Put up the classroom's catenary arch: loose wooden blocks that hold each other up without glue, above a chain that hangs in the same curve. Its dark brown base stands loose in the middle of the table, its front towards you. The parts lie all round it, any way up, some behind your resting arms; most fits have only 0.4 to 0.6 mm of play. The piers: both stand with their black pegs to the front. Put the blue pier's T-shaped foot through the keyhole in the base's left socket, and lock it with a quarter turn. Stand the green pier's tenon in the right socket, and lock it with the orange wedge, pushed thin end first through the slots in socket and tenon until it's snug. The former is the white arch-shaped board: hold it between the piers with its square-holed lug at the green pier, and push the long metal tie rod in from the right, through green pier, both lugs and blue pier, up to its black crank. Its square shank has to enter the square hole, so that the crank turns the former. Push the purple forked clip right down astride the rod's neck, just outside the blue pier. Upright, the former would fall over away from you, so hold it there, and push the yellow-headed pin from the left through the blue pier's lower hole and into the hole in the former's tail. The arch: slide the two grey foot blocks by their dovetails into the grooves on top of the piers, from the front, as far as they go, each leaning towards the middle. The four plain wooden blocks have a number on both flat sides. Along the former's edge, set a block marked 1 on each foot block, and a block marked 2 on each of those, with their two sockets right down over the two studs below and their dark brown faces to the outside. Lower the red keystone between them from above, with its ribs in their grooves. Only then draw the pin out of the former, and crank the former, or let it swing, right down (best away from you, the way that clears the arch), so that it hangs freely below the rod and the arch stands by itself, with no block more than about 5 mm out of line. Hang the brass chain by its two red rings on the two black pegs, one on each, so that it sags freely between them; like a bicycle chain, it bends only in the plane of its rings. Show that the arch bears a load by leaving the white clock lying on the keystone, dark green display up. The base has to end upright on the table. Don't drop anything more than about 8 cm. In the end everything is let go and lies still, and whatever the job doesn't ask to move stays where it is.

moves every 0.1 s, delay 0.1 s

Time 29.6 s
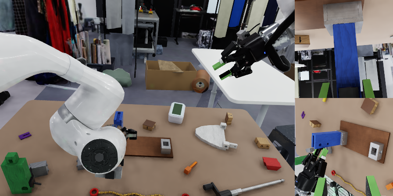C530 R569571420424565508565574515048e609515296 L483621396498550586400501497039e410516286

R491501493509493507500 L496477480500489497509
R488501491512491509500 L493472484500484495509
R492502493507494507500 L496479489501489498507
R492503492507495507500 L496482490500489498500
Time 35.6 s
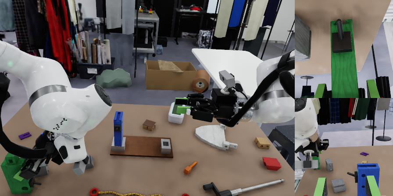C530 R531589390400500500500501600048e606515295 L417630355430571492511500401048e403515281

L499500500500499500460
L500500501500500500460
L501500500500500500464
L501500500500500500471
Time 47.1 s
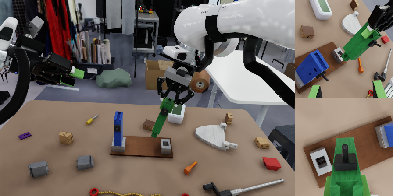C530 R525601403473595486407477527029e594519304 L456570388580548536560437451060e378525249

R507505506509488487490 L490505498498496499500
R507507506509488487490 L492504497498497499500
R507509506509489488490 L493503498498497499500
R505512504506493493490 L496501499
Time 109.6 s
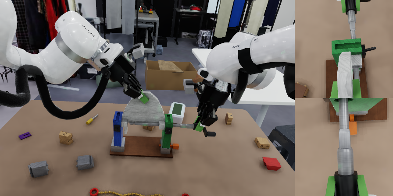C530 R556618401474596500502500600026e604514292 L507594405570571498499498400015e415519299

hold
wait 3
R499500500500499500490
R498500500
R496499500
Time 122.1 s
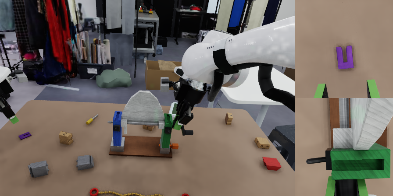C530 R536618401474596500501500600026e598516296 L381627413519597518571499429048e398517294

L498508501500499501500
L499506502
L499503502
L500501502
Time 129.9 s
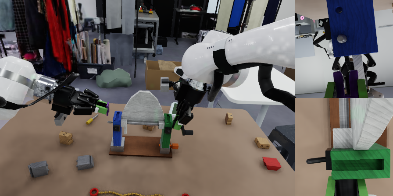C530 R536618401474596500501500600025e598516296 L474603402596528498503497600027e406519302

L504507501499499498490
L504506501
L504506500498499499490
L504505500
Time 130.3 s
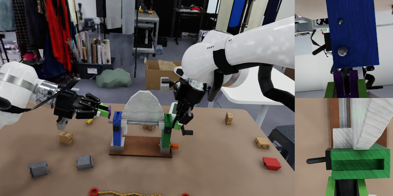C530 R536618401474596500501500600025e598516296 L475606402596527499502499600027e407520304

L502504500
L501502500
hold
hold
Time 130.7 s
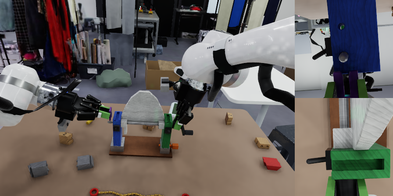C530 R536618401474596500501500600025e598516296 L476608402596527499501500600027e407521305

hold
R500500500503500500490 L503501500499500499490
R499500501505500500490 L505502500
R500500499504500500490 L504505500
L501505501
L500505501
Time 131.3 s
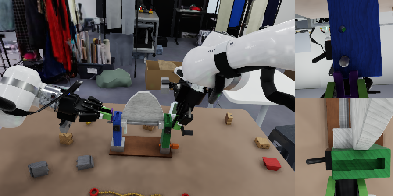C530 R536618402473596504501496600025e599516295 L477609402597526499501501600027e408521306

L500504501
L500504500
L500505500
L500505500
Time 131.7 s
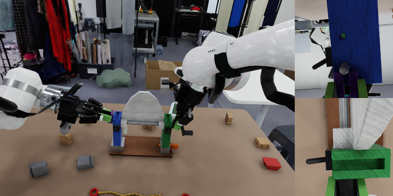C530 R536618402473596504501496600025e599516295 L477611402597526499501501600027e408521307

L500505500
L500504500
L500504500
L500503500
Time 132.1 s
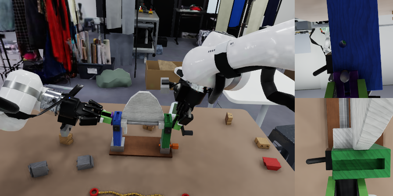C530 R536618401473596504501496600025e599516295 L477613402597526499501501600027e409522308

hold
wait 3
L500502500
L500506500
L500506501
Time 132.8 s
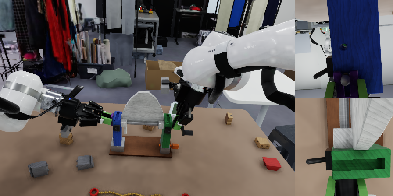C530 R536618401473596504501496600025e599516295 L477614402597526499501501600027e409522309

L500506501
L500505501
L500505500
L500505501
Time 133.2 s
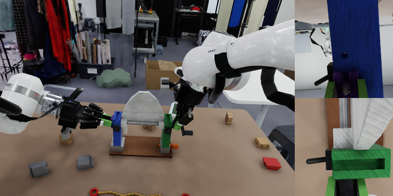C530 R536618401473596504501496600025e599516295 L477616402597526499501501600027e409523310

L500504501
L500505501
L500504501
hold
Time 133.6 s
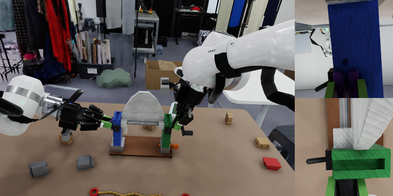C530 R536618401473596504501496600025e599516295 L478618402597526499501501600027e410523311

hold
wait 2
L499501501500499501514
L499501500500499501509
L499501500500499501509
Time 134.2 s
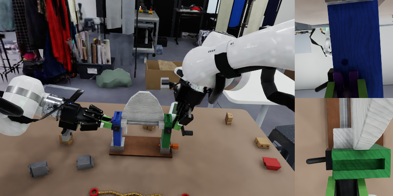C530 R536618401474596504501496600025e599516295 L477618402597526499501501600030e410523312

hold
L501498498
hold
hold
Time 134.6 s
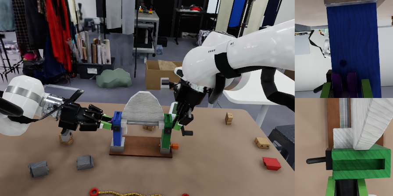C530 R536618401474596504500496600025e599516295 L477618402596526499500501600036e409523311

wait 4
L488497500
L476494500
L468492499504505503500
L469492498509508505500
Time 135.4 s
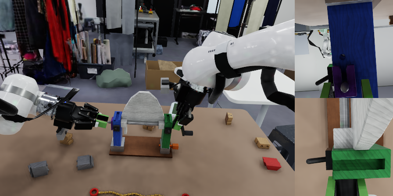C530 R536618401474596504501496600025e599516295 L471617402596527500501500600036e408523310

L481495501512510508500
L488499499513511509500
L494501499513512509500
L495501501513511509500
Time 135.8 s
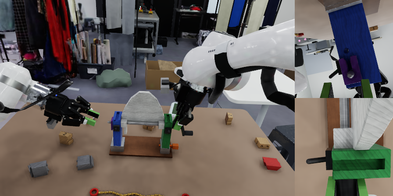C530 R536618401474596504501496600025e599516295 L464615402592538492516482597036e406522309

L495502501513511510500
L496501501513511510500
L497501500513511510500
L497502500513511510500
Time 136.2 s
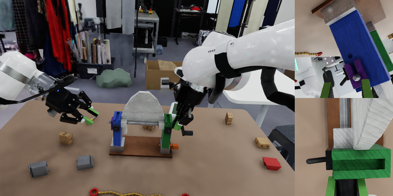C530 R536618401474596504501496600025e599516295 L462615403584552486535467588036e407521307

L498503500514511510500
L498502501514511510500
L496503502513510510500
L496502502513510510500
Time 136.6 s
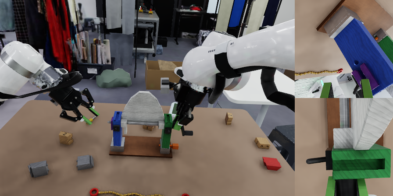C530 R536618401474596504501496600025e599516295 L461616403574566486553456573036e407520304

L496502504513511510500
L496503504513511510500
L494503505513511510500
L493503506513511510500
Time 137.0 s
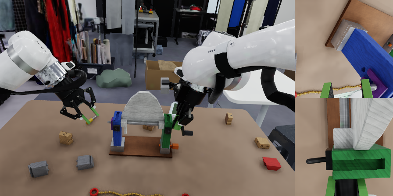C530 R536618401474596504501496600025e599516295 L460617405562578490569452554036e408519301

L493503507513510510500
L493504508513510510500
L492505509513511511500
L490504509513511511500
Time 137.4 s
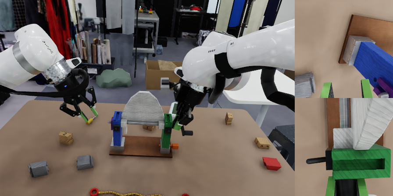C530 R536618401474596504501496600025e599516295 L457618408549587497583454532036e408518299

L489504512513511510500
L488504513513511510500
L487505515513510511500
L488505517513510511500
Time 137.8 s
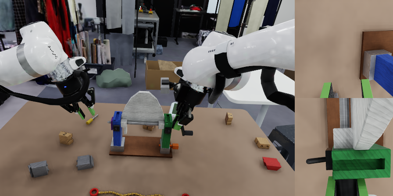C530 R536618401473596504501496600025e599516295 L453619414536593508593463509036e408518297

L486506518513511510500
L484506520512511510500
L483507522512511511500
L484508523513511511500
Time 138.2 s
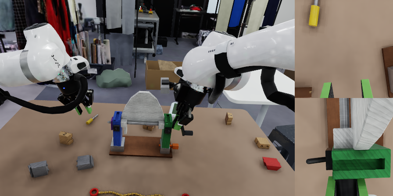C530 R536618401473596504501496600025e599516295 L448621422525595521597477488036e409518298

L485509522512511510500
L486510519510509508500
L489507515507506506500
L494508511505504504500
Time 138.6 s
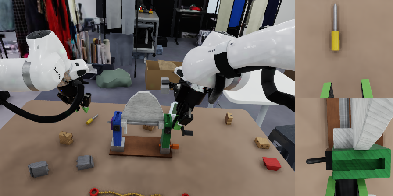C530 R536618401473596504501496600025e599516295 L442624430517593533596493472036e410519301

L497509507503503503500
L498510507502502502500
L499509506
L499507506501501501500
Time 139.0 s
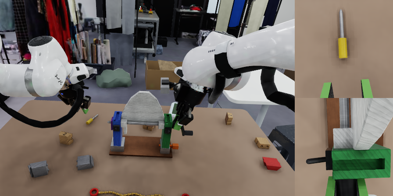C530 R536618401473596504501496600025e599516295 L441627433515592537595497468036e411520304

L499506506
L499507506501501501500
L499507506501502501500
L500504504
